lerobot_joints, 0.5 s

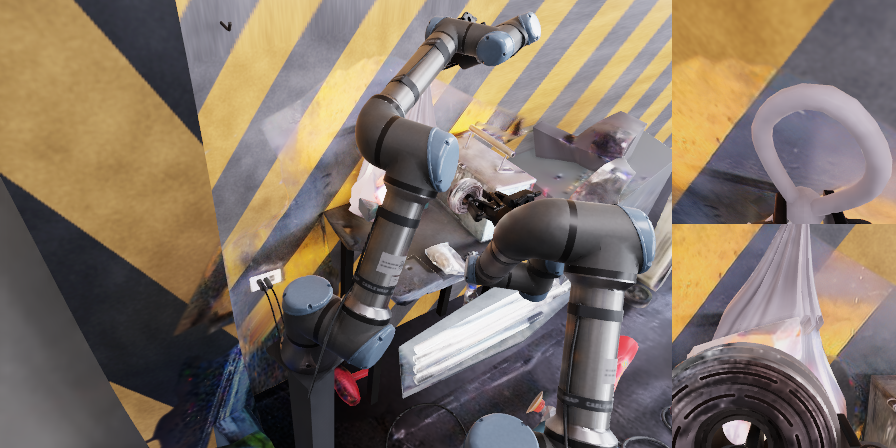R joints -57 -133 -105 57 131 0, 565 170 230, 27 96 0, 96 -27 -1, 44. L joints -81 -121 -43 -107 146 -82, 674 448 472, -14 82 -55, 99 8 -13, 24. Camera -487 -323 1041, 55 54 -64, 70 -71 0
{"right_j1.pos": -57.0, "right_j2.pos": -133.1, "right_j3.pos": -104.6, "right_j4.pos": 57.4, "right_j5.pos": 131.2, "right_j6.pos": -0.1, "right_grip.pos": 50, "left_j1.pos": -80.5, "left_j2.pos": -121.3, "left_j3.pos": -42.6, "left_j4.pos": -106.9, "left_j5.pos": 146.1, "left_j6.pos": -82.2, "left_grip.pos": 28}

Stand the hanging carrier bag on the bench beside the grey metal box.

{"right_j1.pos": -57.0, "right_j2.pos": -133.1, "right_j3.pos": -104.6, "right_j4.pos": 57.4, "right_j5.pos": 131.2, "right_j6.pos": -0.1, "right_grip.pos": 5, "left_j1.pos": -80.5, "left_j2.pos": -121.0, "left_j3.pos": -43.2, "left_j4.pos": -106.4, "left_j5.pos": 146.2, "left_j6.pos": -81.6, "left_grip.pos": 85}
